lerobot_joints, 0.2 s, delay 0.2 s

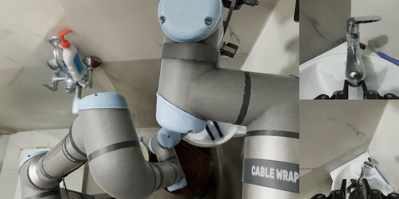R joints 91 -100 97 -115 -99 16, 532 -164 438, 47 -15 -87, -31 -95 0, 28. L joints 30 -39 113 -222 -68 -14, 554 -229 22, 72 -49 -49, -56 -83 1, 21. Camera 190 -133 904, 34 18 -92, 20 -97 -12
{"right_j1.pos": 90.6, "right_j2.pos": -100.2, "right_j3.pos": 96.5, "right_j4.pos": -114.9, "right_j5.pos": -99.0, "right_j6.pos": 15.9, "right_grip.pos": 32, "left_j1.pos": 30.2, "left_j2.pos": -38.5, "left_j3.pos": 113.1, "left_j4.pos": -222.4, "left_j5.pos": -67.6, "left_j6.pos": -13.9, "left_grip.pos": 24}

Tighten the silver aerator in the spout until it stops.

{"right_j1.pos": 90.6, "right_j2.pos": -100.2, "right_j3.pos": 96.5, "right_j4.pos": -114.9, "right_j5.pos": -99.0, "right_j6.pos": 15.9, "right_grip.pos": 32, "left_j1.pos": 24.8, "left_j2.pos": -39.0, "left_j3.pos": 111.4, "left_j4.pos": -214.1, "left_j5.pos": -52.0, "left_j6.pos": -26.1, "left_grip.pos": 0}
